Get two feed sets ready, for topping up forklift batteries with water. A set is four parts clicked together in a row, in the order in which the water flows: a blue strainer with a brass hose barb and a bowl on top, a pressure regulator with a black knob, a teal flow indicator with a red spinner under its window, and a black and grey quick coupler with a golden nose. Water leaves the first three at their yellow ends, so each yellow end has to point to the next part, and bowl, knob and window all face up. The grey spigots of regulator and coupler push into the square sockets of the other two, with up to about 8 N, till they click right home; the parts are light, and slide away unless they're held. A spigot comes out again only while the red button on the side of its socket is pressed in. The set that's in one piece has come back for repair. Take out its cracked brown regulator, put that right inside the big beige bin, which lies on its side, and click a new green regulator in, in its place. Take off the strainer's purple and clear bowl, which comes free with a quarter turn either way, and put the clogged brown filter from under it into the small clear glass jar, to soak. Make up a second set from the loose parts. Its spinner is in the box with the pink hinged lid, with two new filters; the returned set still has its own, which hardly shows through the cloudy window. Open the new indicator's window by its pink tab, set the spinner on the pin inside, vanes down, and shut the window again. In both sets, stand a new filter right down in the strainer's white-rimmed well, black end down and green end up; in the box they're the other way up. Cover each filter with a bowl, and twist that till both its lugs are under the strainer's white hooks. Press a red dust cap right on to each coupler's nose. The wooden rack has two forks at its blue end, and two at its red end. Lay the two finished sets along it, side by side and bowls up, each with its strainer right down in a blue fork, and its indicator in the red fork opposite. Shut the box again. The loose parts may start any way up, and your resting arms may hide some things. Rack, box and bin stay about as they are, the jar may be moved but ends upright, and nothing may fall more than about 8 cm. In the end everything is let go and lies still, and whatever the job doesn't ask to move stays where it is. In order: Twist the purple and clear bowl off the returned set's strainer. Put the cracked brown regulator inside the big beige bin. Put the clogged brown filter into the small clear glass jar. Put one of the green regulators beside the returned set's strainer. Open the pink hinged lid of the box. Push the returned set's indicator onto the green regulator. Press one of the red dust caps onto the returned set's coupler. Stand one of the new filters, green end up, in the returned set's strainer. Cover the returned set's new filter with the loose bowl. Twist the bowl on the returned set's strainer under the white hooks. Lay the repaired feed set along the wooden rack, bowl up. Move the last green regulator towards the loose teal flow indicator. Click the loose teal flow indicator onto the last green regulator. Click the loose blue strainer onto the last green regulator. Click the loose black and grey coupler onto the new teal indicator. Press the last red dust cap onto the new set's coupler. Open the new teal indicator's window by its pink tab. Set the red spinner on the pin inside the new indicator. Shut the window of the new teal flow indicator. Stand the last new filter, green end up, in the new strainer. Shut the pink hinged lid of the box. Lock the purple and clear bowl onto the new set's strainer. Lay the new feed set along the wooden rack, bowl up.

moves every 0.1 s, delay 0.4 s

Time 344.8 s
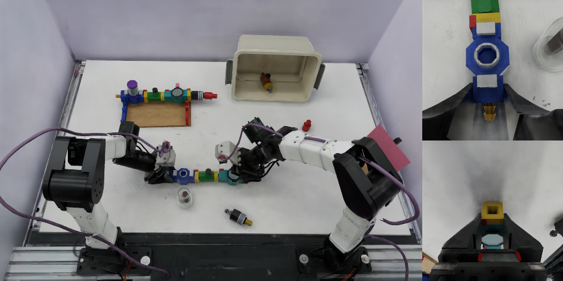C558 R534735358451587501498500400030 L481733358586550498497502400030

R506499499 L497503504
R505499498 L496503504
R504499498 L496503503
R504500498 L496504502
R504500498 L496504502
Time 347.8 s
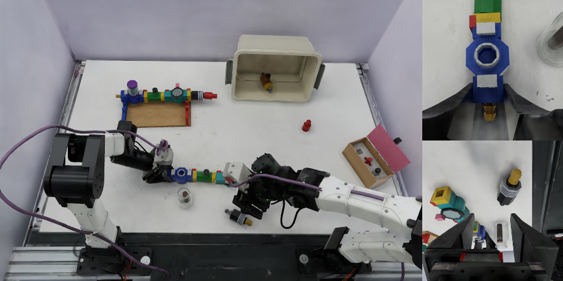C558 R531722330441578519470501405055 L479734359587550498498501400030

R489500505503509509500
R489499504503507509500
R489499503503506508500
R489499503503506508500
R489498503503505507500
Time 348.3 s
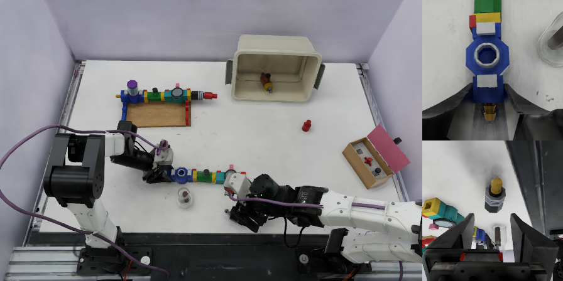C558 R530726325440575527460501408055 L479734359587550498498501400030

R490497505502505507500
R491495506502504506500
R492495506502504505500
R493496505502503505500
R493496505502503504500
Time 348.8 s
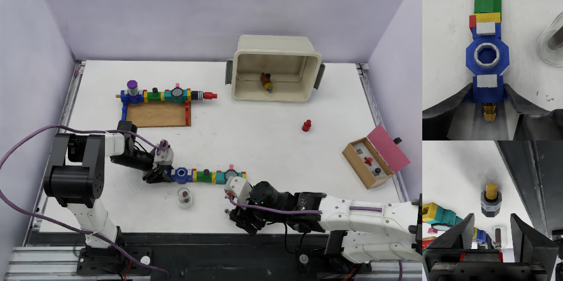C558 R529729324439573530457501410055 L479734359587550498498500400030

R494497504501502504500
R495497503501502503500
R497498502
hold
hold
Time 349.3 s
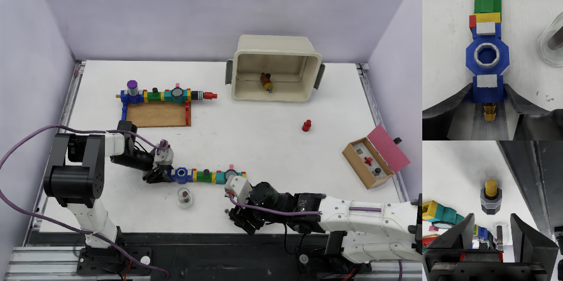C558 R527728325437571532455500411055 L479734359587550498498500400030

R501501499
R502502499
R502502499
hold
hold
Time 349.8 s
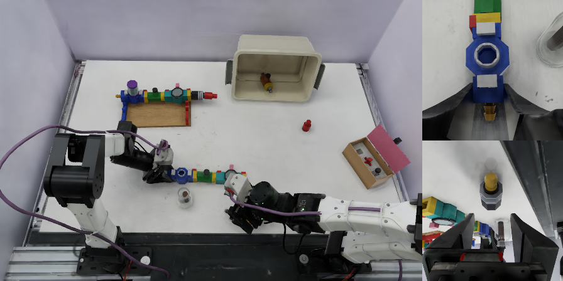C558 R526727326436569534453500412055 L480734359587550498498500400030

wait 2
R500507500500499499505
R500512500500499499505
R500517500
R499513500
R496508501
R494504502502499503500
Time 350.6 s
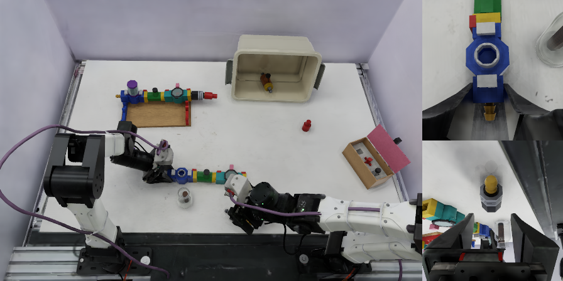C558 R527729326437570533453500412058 L480734359587550498498500400030

R494505502501499503500
R496506501
R496506501
R496505501
R496503501
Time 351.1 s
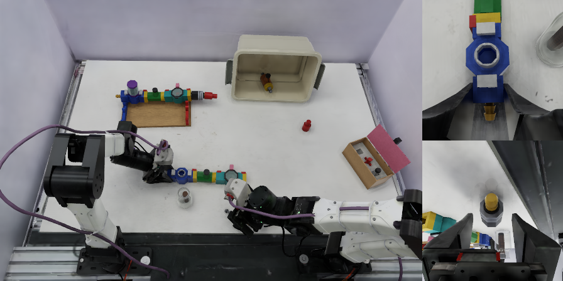C558 R528734325438571533453500412059 L480734359587550498498500400030

R496500501
R496498501
R497498501
R497499501
R498499501
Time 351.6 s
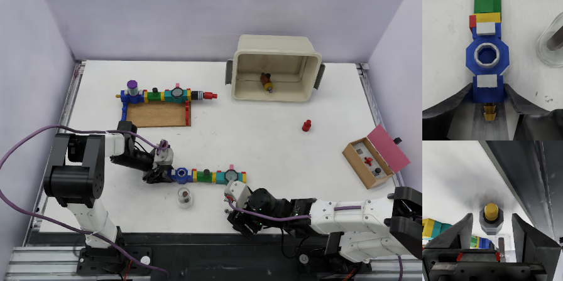C558 R528737325438571533453500412059 L480734359587550498498500400030

hold
hold
hold
hold
hold
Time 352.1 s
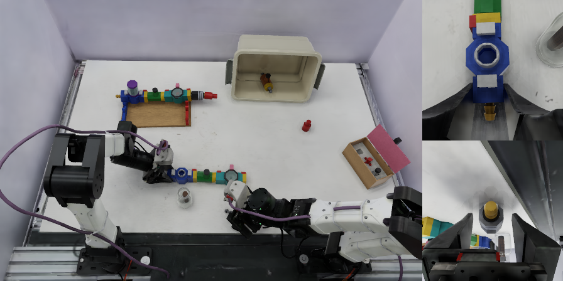C558 R527737326437570533453500412059 L480734359587550498498500400030

R500500500500500500460
R500500500500500500460
R500500500500500500460
R500500500500500500470
R500500500500500500470
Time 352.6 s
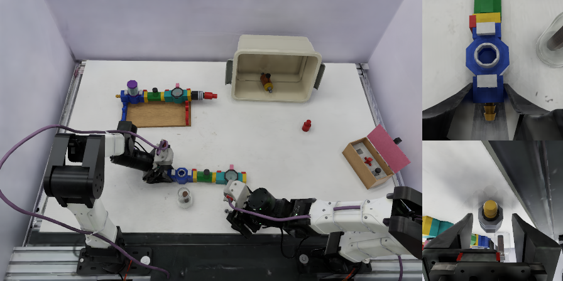C558 R526737326436570533454500411054 L480734359587550498498500400030

R500500500500500500470
R501486501
R502471501
R510453512501494499490
R515438523502488500490
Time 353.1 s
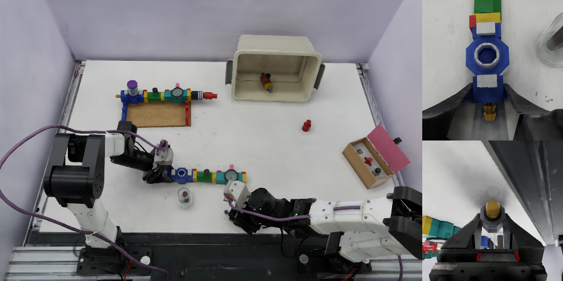C558 R526737326436570533454500411032 L480734359587550498498500400030

R524449531501484499490
R531471526500481496490
R532490518497478493490
R523497505496479494490
R517498508497479497490
R517500513499479499490
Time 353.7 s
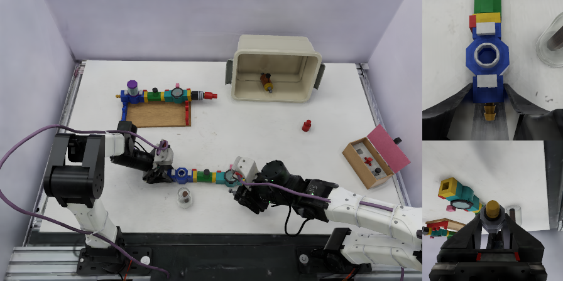C558 R530719337432566534457502410032 L480734359587550498498500400030

R521503520499479500490
R516501517499483501490
R510507511500481502490
R506511507500481503490
R506515506499482503490
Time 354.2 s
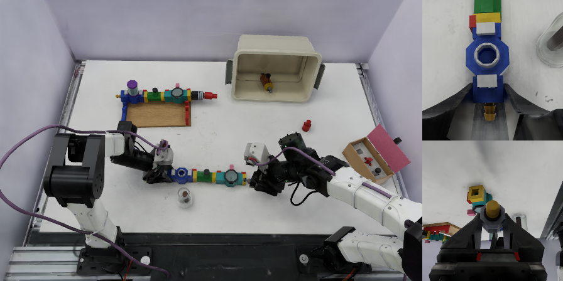C558 R542719347433571521472502404032 L480734359587550498498500400030

R507514507499485503490
R503508505500487503490
R499504502501490504490
R497502499500493504490
R496502497499495504490
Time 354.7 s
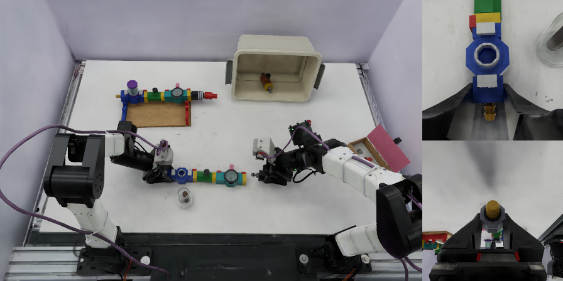C558 R549727355432573510487501401032 L480734359587550498498500400030

R495503497498497504490
R496504496498498504490
R496506495498498504490
R497506494497498504490
R497504495497499504490
